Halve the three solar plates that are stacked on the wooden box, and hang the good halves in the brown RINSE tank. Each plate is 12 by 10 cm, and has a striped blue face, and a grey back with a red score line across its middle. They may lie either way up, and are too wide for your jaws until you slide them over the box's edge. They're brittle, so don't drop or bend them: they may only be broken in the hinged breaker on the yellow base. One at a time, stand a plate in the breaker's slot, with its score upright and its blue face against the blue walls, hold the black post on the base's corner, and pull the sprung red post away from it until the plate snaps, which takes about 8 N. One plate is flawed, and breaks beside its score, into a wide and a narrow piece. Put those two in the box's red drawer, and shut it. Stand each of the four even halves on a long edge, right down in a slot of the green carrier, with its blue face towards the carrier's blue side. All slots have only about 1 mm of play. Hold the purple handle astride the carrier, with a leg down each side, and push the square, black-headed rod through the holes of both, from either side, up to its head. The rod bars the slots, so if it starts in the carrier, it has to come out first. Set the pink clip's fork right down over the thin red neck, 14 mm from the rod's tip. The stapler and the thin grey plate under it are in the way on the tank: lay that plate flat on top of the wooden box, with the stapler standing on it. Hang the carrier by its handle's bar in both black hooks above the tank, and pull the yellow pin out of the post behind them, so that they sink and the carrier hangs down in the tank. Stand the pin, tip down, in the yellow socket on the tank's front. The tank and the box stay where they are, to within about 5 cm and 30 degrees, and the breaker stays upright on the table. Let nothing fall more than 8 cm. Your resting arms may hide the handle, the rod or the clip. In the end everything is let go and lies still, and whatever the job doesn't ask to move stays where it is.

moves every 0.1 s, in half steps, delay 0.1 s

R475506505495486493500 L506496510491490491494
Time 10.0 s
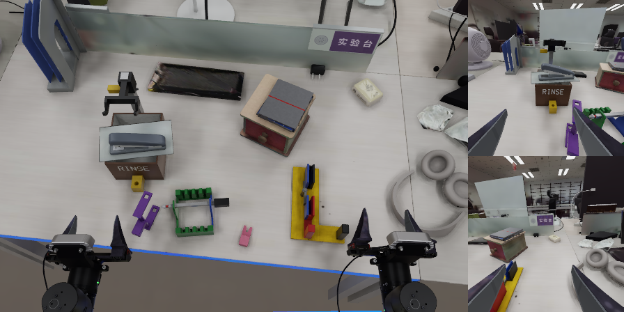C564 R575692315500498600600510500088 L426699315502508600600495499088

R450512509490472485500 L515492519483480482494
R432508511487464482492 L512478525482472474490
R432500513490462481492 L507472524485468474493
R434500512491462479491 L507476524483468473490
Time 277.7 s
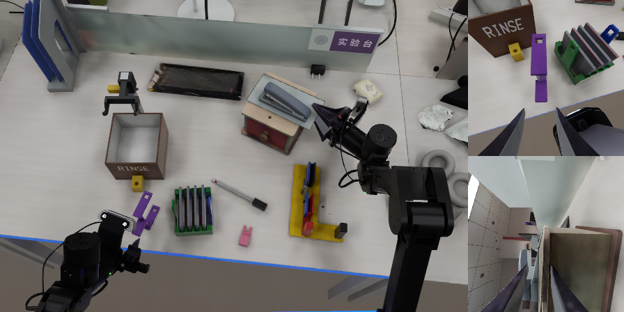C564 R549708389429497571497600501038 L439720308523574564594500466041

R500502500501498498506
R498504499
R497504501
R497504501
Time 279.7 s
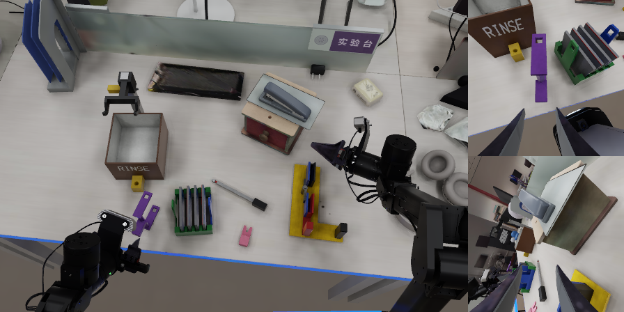C564 R546709360416522550540587529045 L439720308523574564594500466041

R469518452513478464495
R471518452513478464500
R472518455516476463500
R471520457516476463500
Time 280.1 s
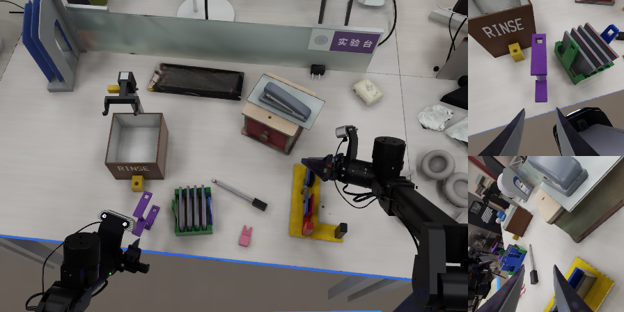C564 R540711352416537541553573543039 L439720308523574564594500466041

R470522459515476465500
R470520459515478465500
R469522460515478465500
R471524461515476465500
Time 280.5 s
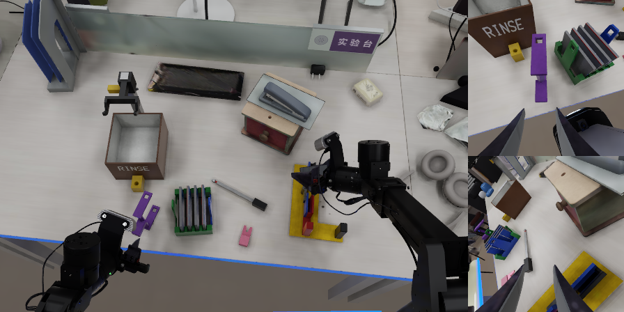C564 R534714345421551534560555558039 L439720308523574564594500466041

R471530461513476464500
R471530461513478464500
R471530461515478465500
R473530462515478465500
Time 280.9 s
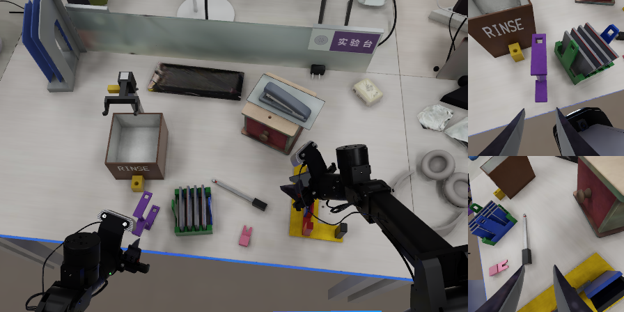C564 R527718339429564530561535571039 L439720308523574564594500466041

R475528466512480466500
R480524471509482471500
R487522474506484476500
R494514481504490484500
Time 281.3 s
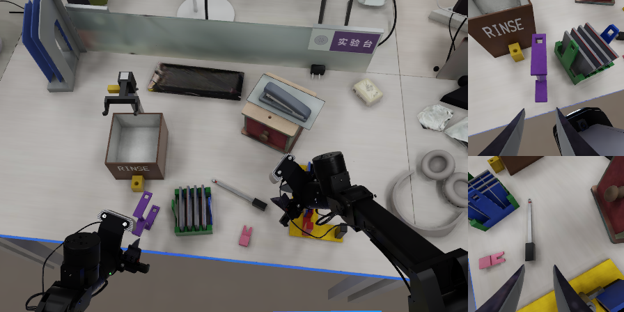C564 R522722334438573528558518580039 L439720308523574564594500466041

R495512484503492486500
R493512483502492488500
R490512481502490488500
R493514480500492487500
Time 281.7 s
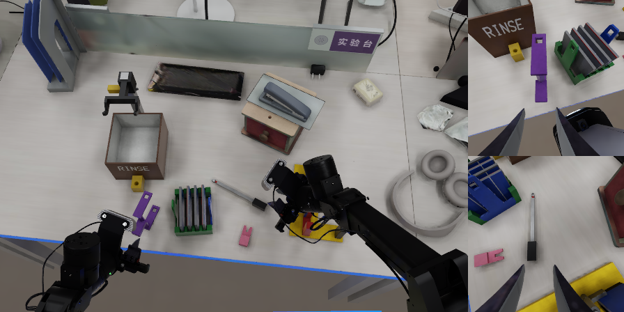C564 R520724333443577529555510583039 L439720308523574564594500466041

R493514480501492485500
R494514481501492485500
R499510486500494491500
R501508489498496495500
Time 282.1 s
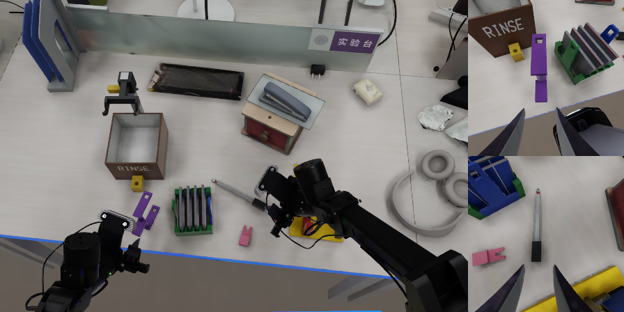C564 R518725331448580529552503586039 L439720308523574564594500466041

R503506490
R502504492
R503504490
R503504490
R502504492
R503506490
R503506490
R503506490
R502504492
R502504492
R502504492
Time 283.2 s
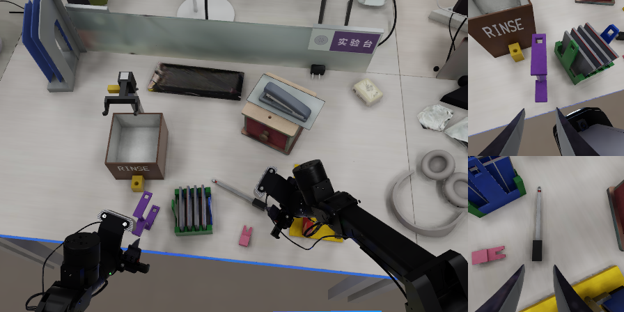C564 R518726330448581529551502586039 L439720308523574564594500466041

R501504494
R501504494
R501502494
R501502494
R501504494
R501502494
R501502494
R501502494
R501502494
R490518497496496498500 L506512515493500501500
R481530501496496498500 L511522526486502504500
R476536507 L510522533491500504500
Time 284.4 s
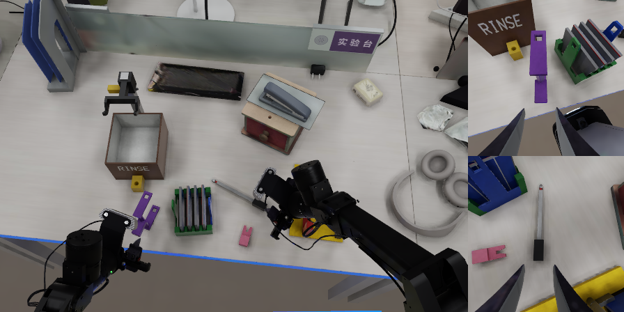C564 R518728329449582527550503587039 L440722309522577560594500466041

R477530513 L508516532
R478526515 L509518530
R478526515 L508520527
R485516510 L504512518
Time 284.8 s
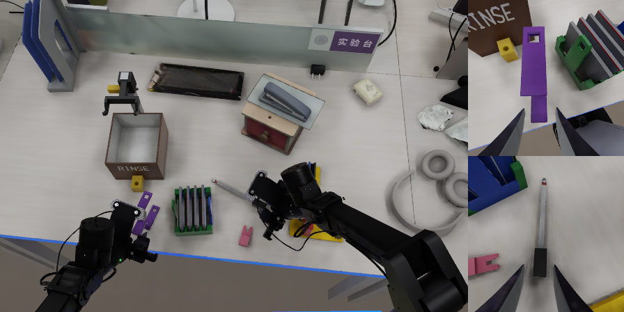C564 R514734331449582525549503587039 L442727314522579558594500465041

R493504505 L501502510
R498500504500500500461 L500498504500500500460
R498500504500500500461 L499500502500500500460
R497502501500500500476 L500498500500500500474
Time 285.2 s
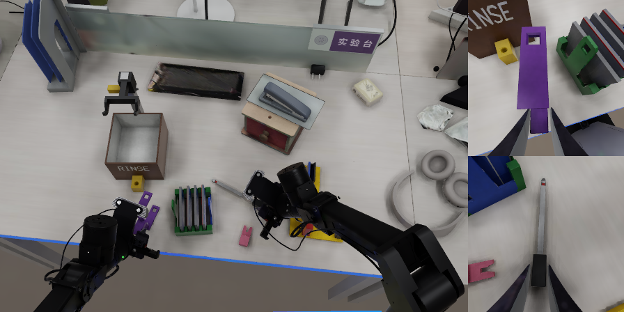C564 R513735332449582526549503587020 L442728315522579558594500465023

R500502500500500500484 L500498500500500500481
R498502499500500500484 L500498500500500500481
R498502499500500500484 L500498500500500500481
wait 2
R500476500
R503452499
R514444499500494500490 L501468503
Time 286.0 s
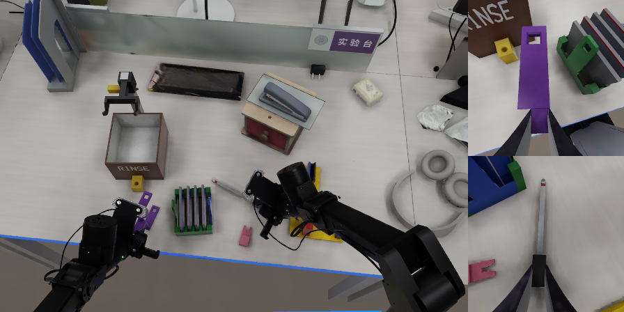C564 R513733332449582526549503587017 L442728315521579558594500465020

R526452498499490502490 L501438503
R523474495497490501490 L502448501
R531476494499488502490 L503464499491494495490
R541472495499482502490 L504464502484488491490
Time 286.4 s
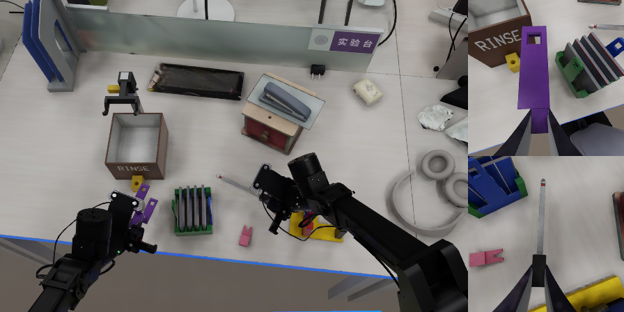C564 R517726332448582524545503589017 L442719316522578558594500465020

R544468494501478503490 L509458512481480485490
R541470492501476503490 L513468514474474481490
R525476491500472504490 L516476513470472479490
R514480492500470504490 L516474513471472478490
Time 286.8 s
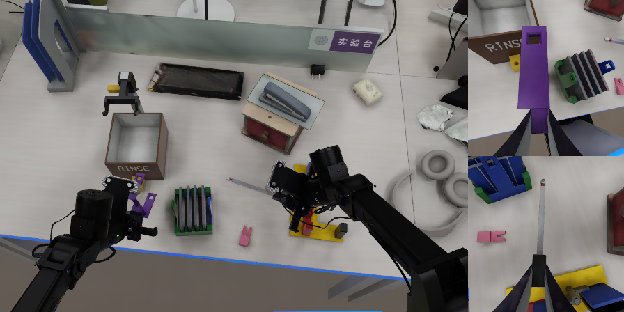C564 R525721331445582518535502594017 L444712319521583551597488479020

R501490489500468504490 L516472513471472478490
R495496488498466504490 L517472514471472478490
R491496488498466504490 L516474513470472479490
R491494488500468504490 L514474512470470479490
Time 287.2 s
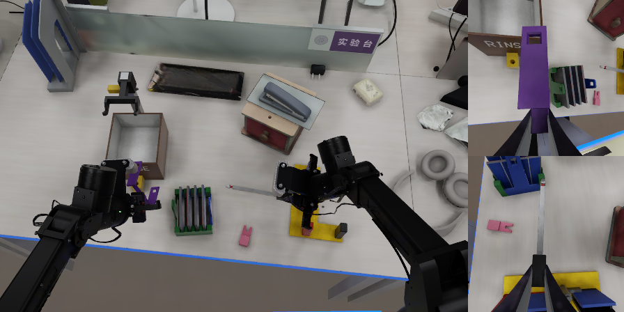C564 R526719331442581508517502599017 L448705323525588540596473498020

R491494488499468506490 L515474510472470480490
R492494489497468505490 L515476510471472478490
R488498489497476505490 L516478509471472478490
R482500488497484505490 L517478507470472479490
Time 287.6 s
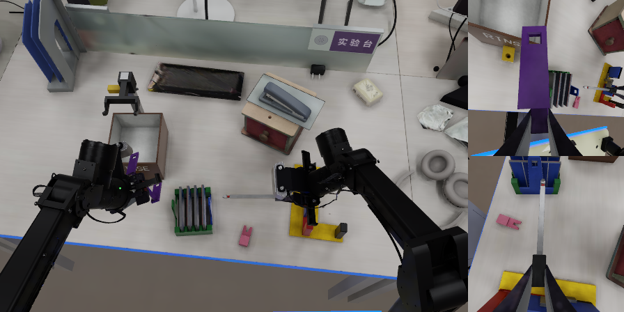C564 R526719330441581498498501600017 L451699326530590530591463521020

R484498491497492505490 L520480504470472479490
R489496494497496505490 L520482504470472479490
R494494494 L520484502469470478490
R494494494 L520486502469470477490
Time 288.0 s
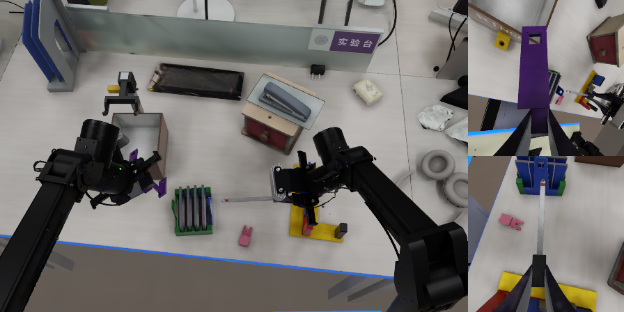C564 R525720330441581496494501600017 L454695329537591521580458543020

R494496494 L521488500471472478490
R494496494 L523488499470472479490
R494494494 L524490497470472479490
R494494494 L525492495469472478490
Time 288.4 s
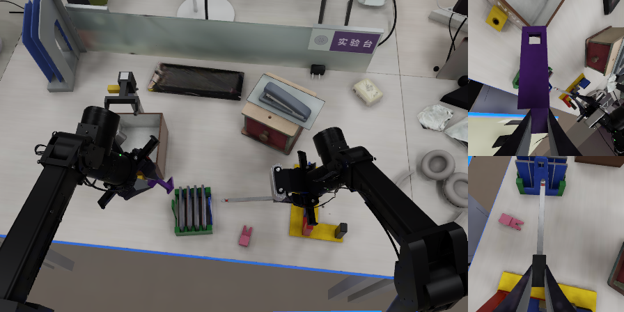C564 R525720330441581496494501600017 L458692330545588513565457563020

R494496494 L526494494469472477490
R494494494 L526494494469472477490
R494494494 L527496492469472477490
R494496494 L527496492469472478490
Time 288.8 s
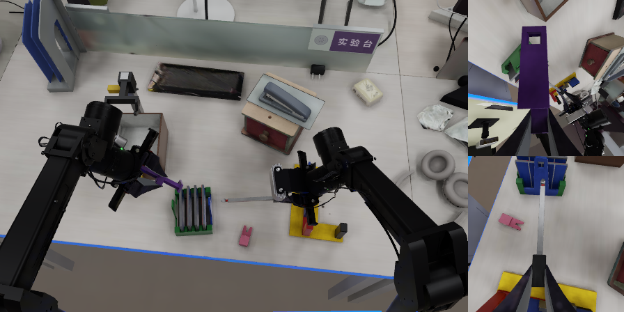C564 R525720330441581496494501600017 L463691330555583507547462580020

R494494494 L527498492469472478490
R494494494 L530502491469472477490
R494496494 L533502490471472478490
R494494494 L532500492471470478490
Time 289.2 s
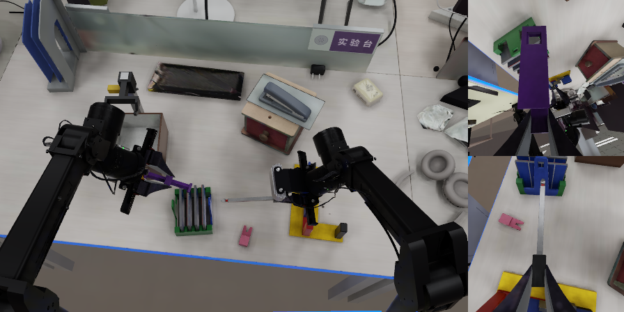C564 R525720330441581496494501600017 L467691329564577504527473592020

R494494494 L530494491471470478490
R494496494 L532494492470472475490
R494494494 L532496492470472475490
R494494494 L530496491472474476490
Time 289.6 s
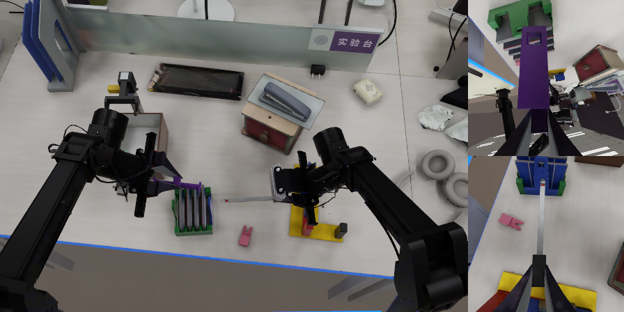C564 R525720330441581496494501600017 L472691329572569504507487599020

R494496494 L520494493482484483490
R494496494 L512500495490492490490
R494494494 L507508495494496494490
R494494494 L507510495496498495490
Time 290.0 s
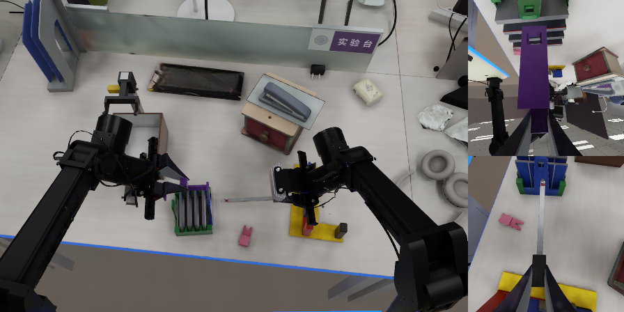C564 R525720330441581496494501600017 L475692328577564505497496600020

R494496494 L506510497496498495490
R494496494 L506510497496498495490
R494496494 L506510494496498495490
R494494494 L506504494497500494490
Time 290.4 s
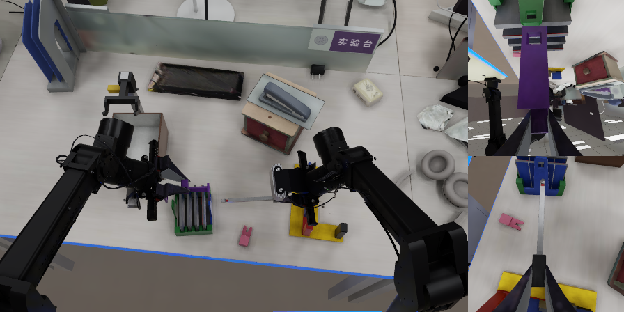C564 R525720330441581496494501600017 L476695328577564506494498600020

R494494494 L506498494
R496496495 L506494494
R497498496 L504496493
R497498496 L504498493
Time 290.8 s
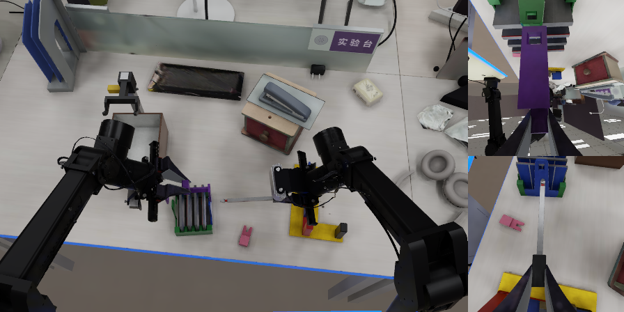C564 R524719330440580496494501600017 L476695328578563506494498600020

R497498496 L504498493
R497496496 L504496493
R497496496 L504496493
R497498496 L504496493
R497498496 L506496494
L504496493
L504496493
L504496493
L504496493
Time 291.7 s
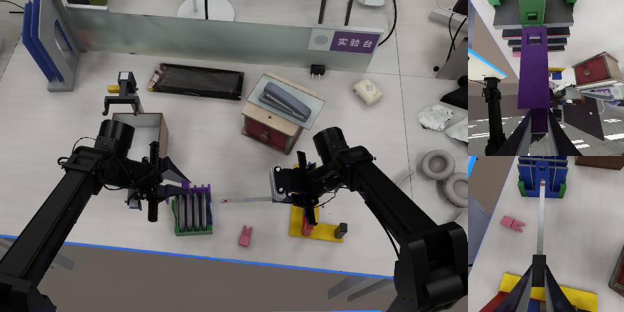C564 R524719329440580495494501600017 L476695328578563505494498600020

L504496493
L504496493
L504496493
L503496495
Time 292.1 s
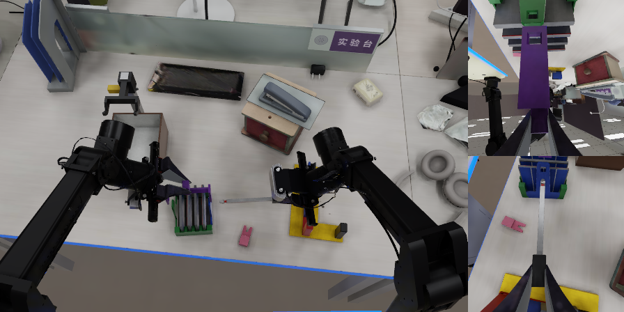C564 R524719329439579495494502600017 L476695328578562505495499600020

L502498496
hold
hold
L500502500496500498490
L499504502494498494490
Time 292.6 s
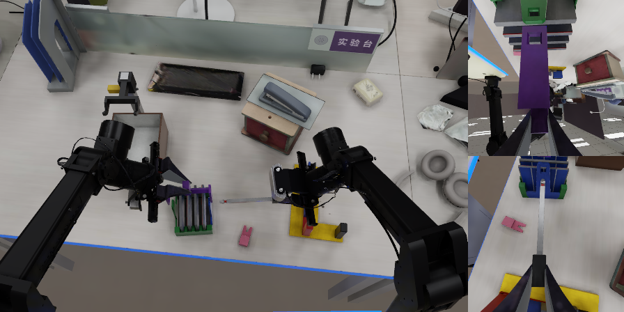C564 R524719329439579495494502600017 L476695328579562505495499600020

L499508502494498494490
L499510502
L501508503
L501504503
